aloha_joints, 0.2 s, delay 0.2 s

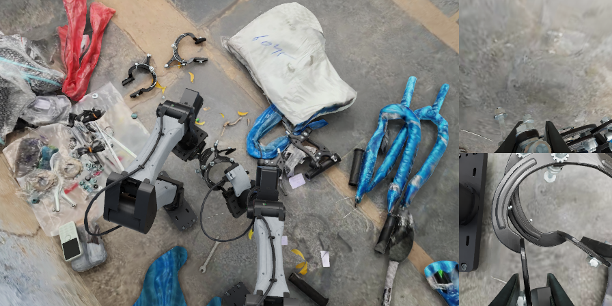R joints 49 95 60 -36 -36 -31, 150 115 101, -27 58 -77, 95 4 -31, 20. L joints 35 69 46 -72 11 -70, 143 274 96, 4 -20 -98, 96 27 -2, 16. Camera 67 -7 1068, 16 22 -96, 81 -59 0
[0.610, 1.197, 0.806, -1.263, 0.186, -1.230, 0.17, 0.861, 1.652, 1.043, -0.629, -0.625, -0.536, 0.20]

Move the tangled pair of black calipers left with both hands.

[0.610, 1.195, 0.810, -1.260, 0.194, -1.229, 0.00, 0.861, 1.635, 1.045, -0.618, -0.620, -0.526, 0.00]
